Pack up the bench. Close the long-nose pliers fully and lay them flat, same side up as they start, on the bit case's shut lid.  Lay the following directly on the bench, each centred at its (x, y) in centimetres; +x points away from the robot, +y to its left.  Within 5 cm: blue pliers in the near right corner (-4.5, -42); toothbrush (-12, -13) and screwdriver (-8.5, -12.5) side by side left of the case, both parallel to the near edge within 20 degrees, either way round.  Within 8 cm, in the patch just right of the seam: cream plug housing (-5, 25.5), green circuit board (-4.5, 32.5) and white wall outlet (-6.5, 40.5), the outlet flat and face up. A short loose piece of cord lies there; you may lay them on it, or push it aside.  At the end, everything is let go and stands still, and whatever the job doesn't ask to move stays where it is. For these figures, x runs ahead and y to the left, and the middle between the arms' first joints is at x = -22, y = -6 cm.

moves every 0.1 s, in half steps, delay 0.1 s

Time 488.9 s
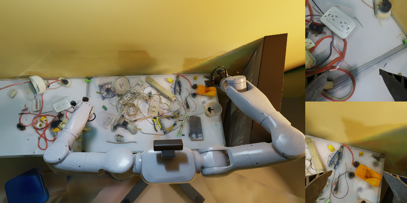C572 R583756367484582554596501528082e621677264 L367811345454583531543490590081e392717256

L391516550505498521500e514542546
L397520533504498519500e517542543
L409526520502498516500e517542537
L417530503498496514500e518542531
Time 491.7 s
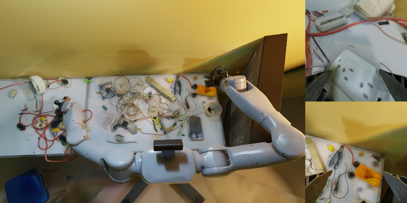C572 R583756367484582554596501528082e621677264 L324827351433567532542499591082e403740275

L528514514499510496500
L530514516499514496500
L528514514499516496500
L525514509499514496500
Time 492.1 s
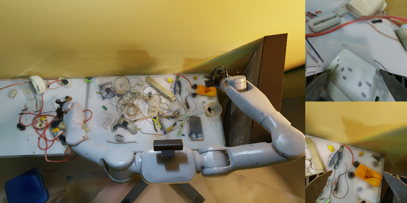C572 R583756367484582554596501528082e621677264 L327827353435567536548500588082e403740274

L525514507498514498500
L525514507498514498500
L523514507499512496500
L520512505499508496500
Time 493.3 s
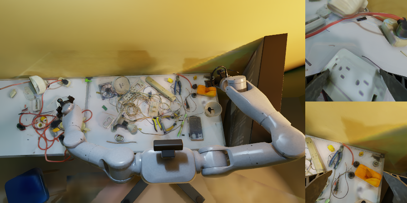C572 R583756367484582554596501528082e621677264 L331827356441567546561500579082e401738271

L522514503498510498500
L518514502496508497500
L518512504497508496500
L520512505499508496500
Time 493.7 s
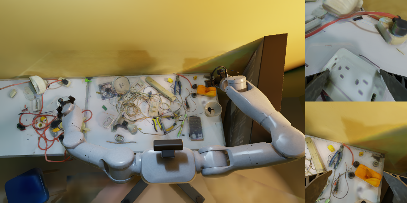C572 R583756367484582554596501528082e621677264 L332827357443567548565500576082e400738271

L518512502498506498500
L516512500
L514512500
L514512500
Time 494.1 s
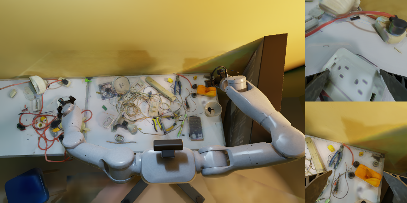C572 R583756367484582554596501528082e621677264 L332827358444567549566500575082e400737270

L512512500
L512512500
L512512500
L512512500
L512512500
L512512500
L512512500
L512512500
L512512500
L524512505498512498500
L535510511498522498500
L537508511499524496500
L537508509496524497500
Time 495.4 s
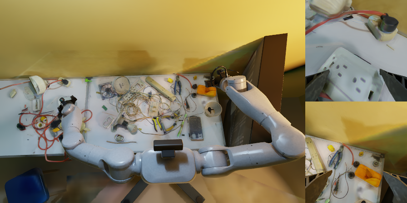C572 R583756367484582554596501528082e621677264 L336827359449567554573500569082e399736270

L537510509496524497500
L537510509498524498500
L537508509498524498500
L539508509498524498500
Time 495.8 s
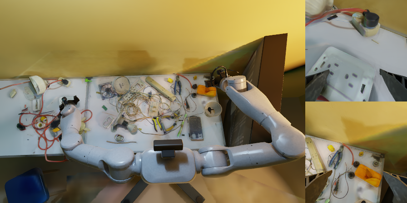C572 R583756367484582554596501528082e621677264 L341827361459567561583500556082e398735268

L537508509498524498500
L539508509498524498500
L537508507498524500500
L537508507498524500500
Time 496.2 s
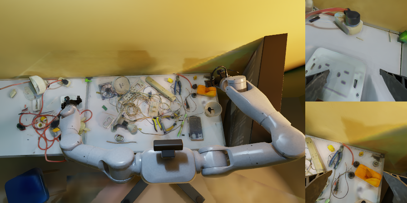C572 R583756367484582554596501528082e621677264 L347828364469567567591500542082e398734267

L527508506498514498500
L524508503498514498500
L530508504498518500500
L532508504498518500500
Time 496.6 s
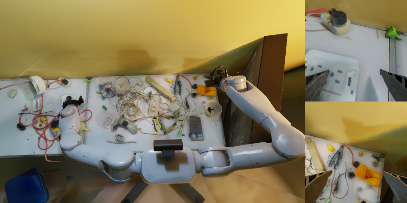C572 R583756367484582554596501528082e621677264 L351828365477567570595500531082e398734268

L531506506498516498500
L522506503498510498500
L510496499
L504486499
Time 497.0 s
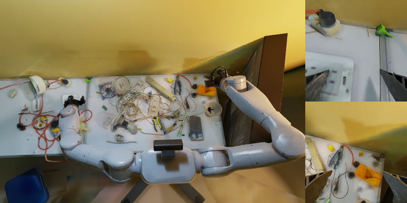C572 R583756367484582554596501528082e621677264 L355828365483568572597500523082e398734267

L502476498
L498468502
L497466504
L497464506
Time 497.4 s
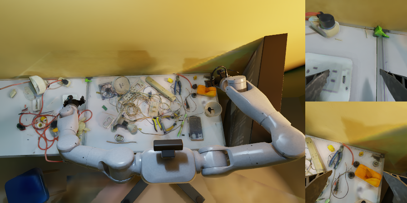C572 R583756367484582554596501528082e621677264 L356824365485569571598500522082e396731265

L499474504
L499486504
L499496504
L499496504
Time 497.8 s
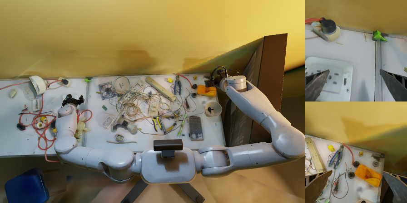C572 R583756367484582554596501528082e621677264 L356821365484569571598500522082e395729264

L499496504
L499496504
L500496502
hold
hold
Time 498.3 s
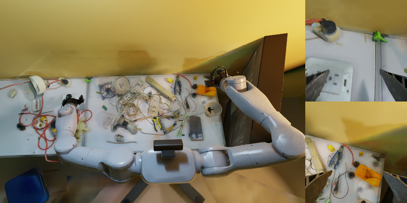C572 R583756367484582554596501528082e621677264 L356820365484568571598500522082e395729264

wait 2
L487502504494488501500
L475506507485474504500
L489500511492482501500
L490500513492484501500
L477506505487474504500
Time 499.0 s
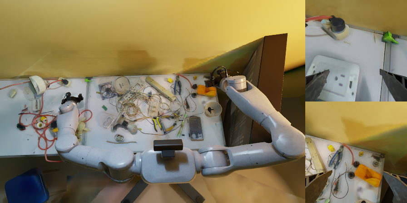C572 R583756367484582554596501528082e621677264 L352821365474573563594504534082e396729267

L488500513494482503500
L489502511494482503500
L473506505489472507500
L489502511494482503500
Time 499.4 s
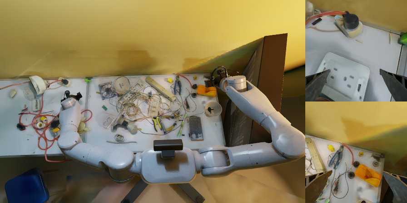C572 R583756367484582554596501528082e621677264 L347822366461576552587510549082e398731271

L490502513495480505500
L473504507493470509500
L491506511496482503500
L489504511495482505500
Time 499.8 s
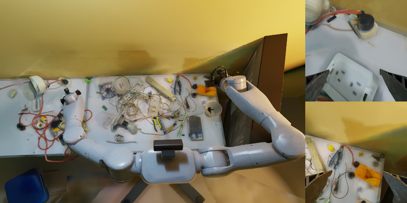C572 R583756367484582554596501528082e621677264 L343823368450576541577517562082e402735278

L473504505494472511500
L491504511497482508500
L503516508
L498524500
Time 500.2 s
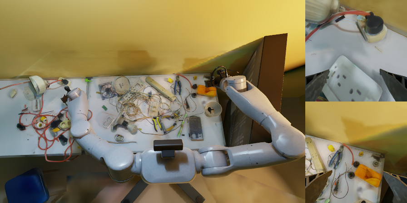C572 R583756367484582554596501528082e621677264 L340823369442575532568522570082e408738286

L500526498
L501524494
L499520496
L504514484500492500500
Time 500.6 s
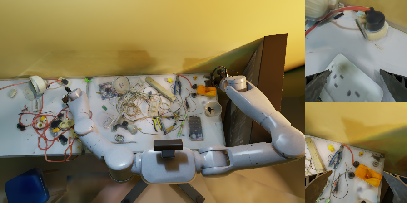C572 R583756367484582554596501528082e621677264 L340827369442574532567522571082e411740288

L512510473500486500500
L516506470498486498500
L511506479498492498500
L511504481500492500500
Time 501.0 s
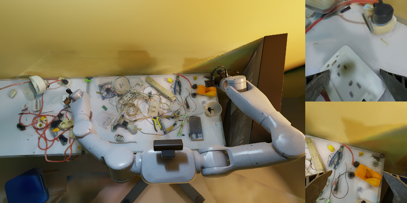C572 R583756367484582554596501528082e621677264 L342828365439575527561522576082e409740285

L510504473500486500500
L511506477500488500500
L511504479500490500500
L513506478498492498500
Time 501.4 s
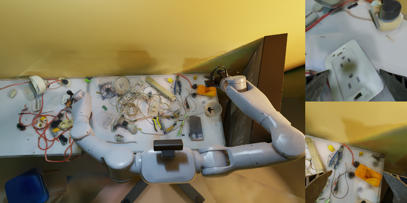C572 R583756367484582554596501528082e621677264 L344828361437574522555522581082e407740283

L513504478498492498500
L511504481500492500500
L508504487
L507496493500494498500
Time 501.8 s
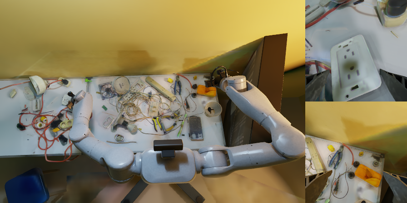C572 R583756367484582554596501528082e621677264 L346828358436574519550522584082e406740281

L506484499501490494500
L501484504501492494500
L495490507503496496500
L492498503500496498500
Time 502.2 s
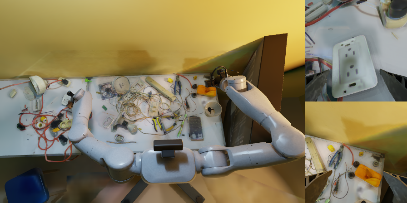C572 R583756367484582554596501528082e621677264 L346826358437576516547520586082e405739281

L496500503
L497498506502498498500
L496500503503498496500
L496500501
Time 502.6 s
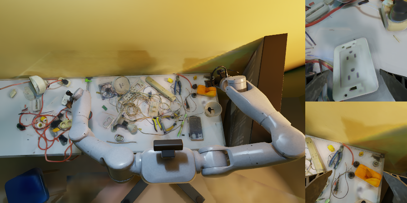C572 R583756367484582554596501528082e621677264 L345825358438577515545520587082e406739282

L496498501500496498500
L496498503
L496498503
L496500503500498498500
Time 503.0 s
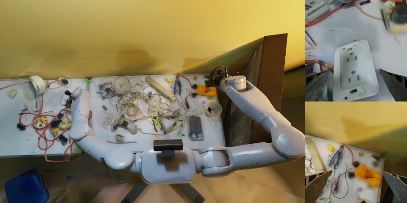C572 R583756367484582554596501528082e621677264 L344825359438577514544519588082e407739283

L496500503
L496498503503498496500
L496498503
L496500501500498498500
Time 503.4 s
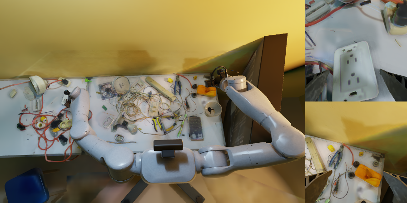C572 R583756367484582554596501528082e621677264 L343824359439578514543518588082e408739284

hold
hold
hold
hold
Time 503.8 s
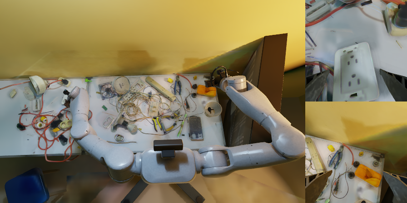C572 R583756367484582554596501528082e621677264 L343824359440579514543517589082e408739285

L500504502505492509500
L498506502508486517500
L504516499504490513500
L503518494
L499516494
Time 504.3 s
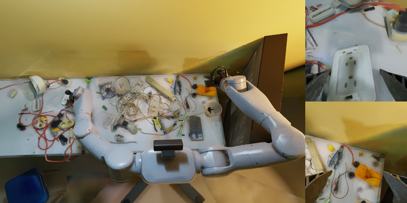C572 R583756367484582554596501528082e621677264 L343825360433573513536516592082e410741287

L499516496
L499512492
L496508487
L494504485
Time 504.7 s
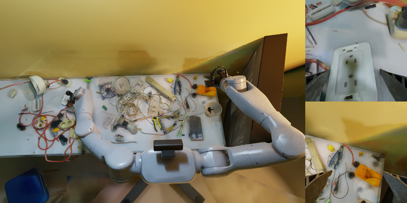C572 R583756367484582554596501528082e621677264 L342827360433573513535517592082e411742287

L496502485
L497504490504500497500
L499508492511500495500
L497510494515500494500
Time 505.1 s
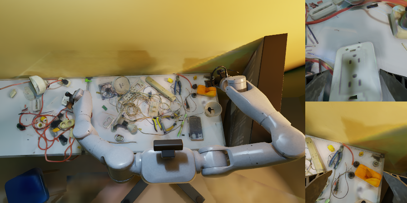C572 R583756367484582554596501528082e621677264 L342827358434573515536514592082e409742284

L499510494515500494500
L499508494513500494500
L501510494513500494500
L499512494508500497500
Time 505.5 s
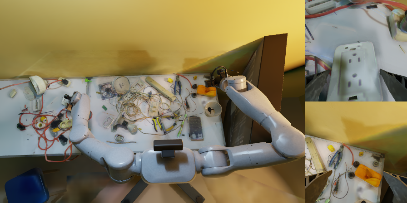C572 R583756367484582554596501528082e621677264 L342829358437574523536502593082e406741279

L499516494
L501514496
L501512496
L499508496498500500460
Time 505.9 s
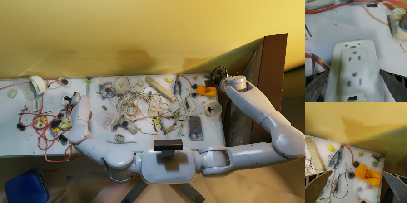C572 R583756367484582554596501528082e621677264 L342831358438574525536499593082e406742278

L499504496498500500460
L501504496498500500460
L503504496498500500460
L501504496498500500460
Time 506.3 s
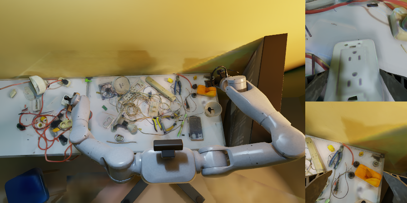C572 R583756367484582554596501528082e621677264 L341831358438574525536499593081e406742278

L501492496
L503480496
L500472500
L504470499
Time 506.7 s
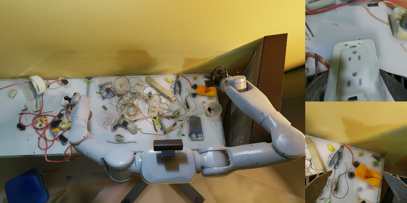C572 R583756367484582554596501528082e621677264 L342829357438575524536501593081e404741277

L511470495
L515472494
L513476490
L515474490
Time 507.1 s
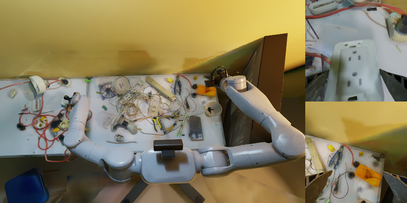C572 R583756367484582554596501528082e621677264 L344824356438575524536500593081e401737273

L509480493
L511484493
L516482488
L520480486
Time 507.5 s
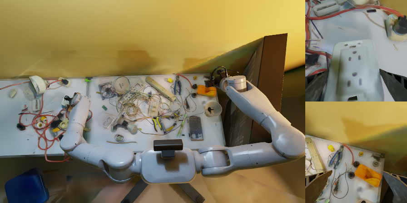C572 R583756367484582554596501528082e621677264 L347821354438575524536500593081e399735270

L518480488
L513484492
L504490497
L500494500
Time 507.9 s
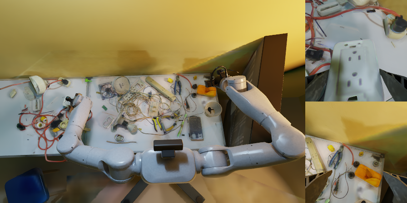C572 R583756367484582554596501528082e621677264 L351818351438575524536500593081e397732267

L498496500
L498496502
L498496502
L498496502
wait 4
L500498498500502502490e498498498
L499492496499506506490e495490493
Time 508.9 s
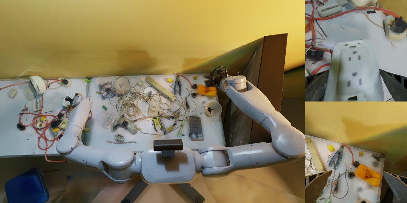C572 R583756367484582554596501528082e621677264 L350817351438574524536500593081e396731266

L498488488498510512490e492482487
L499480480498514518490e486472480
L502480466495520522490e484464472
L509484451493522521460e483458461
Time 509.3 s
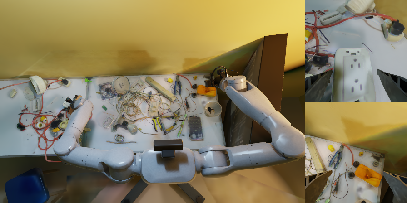C572 R583756367484582554596501528082e621677264 L350815348433568528543505590063e395728263

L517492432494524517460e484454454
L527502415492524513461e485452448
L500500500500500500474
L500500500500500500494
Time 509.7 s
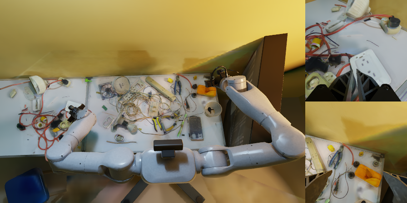C572 R583756367484582554596501528082e621677264 L352814336430562535554514583003e392720255

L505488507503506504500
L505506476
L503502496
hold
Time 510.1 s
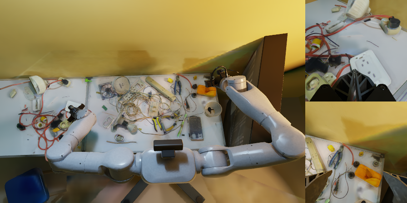C572 R583756367484582554596501528082e621677264 L352813337430561536554514583000e392720256

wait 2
L497510508497494494540
L492516515494486487540
L493506521497490492540
L493504523499490492540
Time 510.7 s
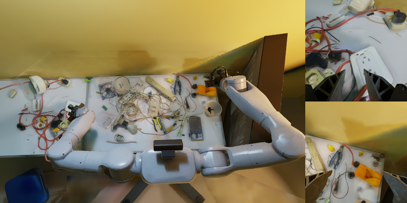C572 R583756367484582554596501528082e621677264 L352815338431566530551514585036e393721258

L493512519495488489539
L493508523497488492525
L493506521497490492509
L494508517497490492500
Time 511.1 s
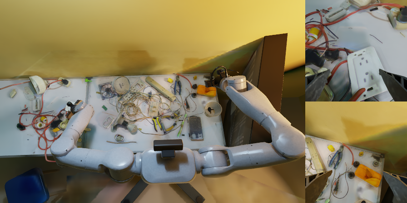C572 R583756367484582554596501528082e621677264 L351818340434571523545514588081e394724262

L494504517497490494500
L496506516497492496500
L496504518499492496500
L496504514499492496500
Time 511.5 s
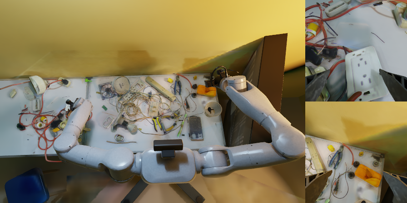C572 R583756367484582554596501528082e621677264 L350820343436575516540515590081e395726267

L496502514499492496500
L496504514499494496500
L498502514499494496500
L498502512499494496500
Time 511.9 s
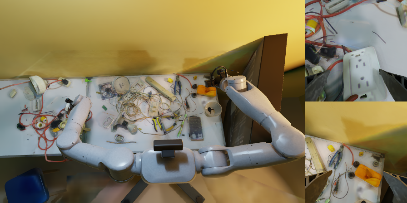C572 R583756367484582554596501528082e621677264 L349821344437577512536515592081e397728271

L499500510
L499500508500496498500
L499502508498496498500
L499502510498496498500
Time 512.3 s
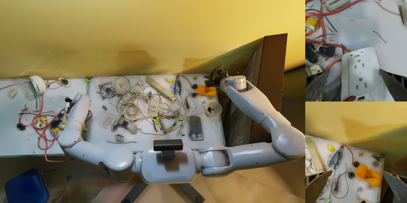C572 R583756367484582554596501528082e621677264 L348822345438578509534516593081e398729273

L499500510500496498500
L499500508500496498500
L499500508498496498500
L499502508498496498500
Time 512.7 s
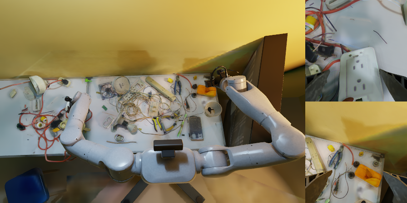C572 R583756367484582554596501528082e621677264 L348823346439579506532517593081e399731275

L499500510501496496500
L499500508501496496500
L499500510500496498500
L499502510498496498500
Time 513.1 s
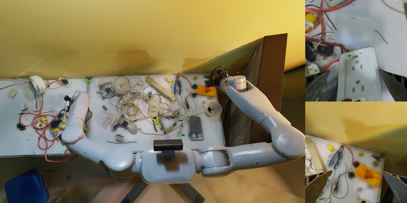C572 R583756367484582554596501528082e621677264 L348823347441580504530517594081e401731277

L501500508
L499498506
L501498504
L502498502
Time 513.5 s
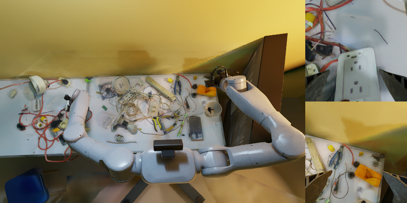C572 R583756367484582554596501528082e621677264 L347824347441581502528518594081e402732279

L501498504
L501498504
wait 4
L504510499
L506520497502500502500
